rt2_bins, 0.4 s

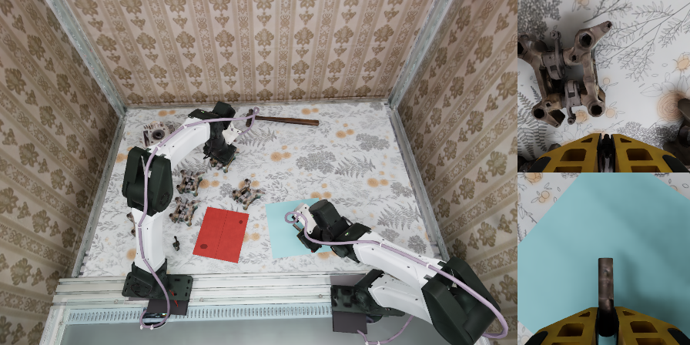R 182 -125 48, 34 43 -84, 76 -65 -2, 9. L 413 151 94, 16 -6 -98, -45 -89 -2, 6. Camera -152 -30 946, 52 6 -85, 7 -100 -3

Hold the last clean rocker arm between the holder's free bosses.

0 127 129 128 129 129 129 255 131 126 128 128 127 126 255
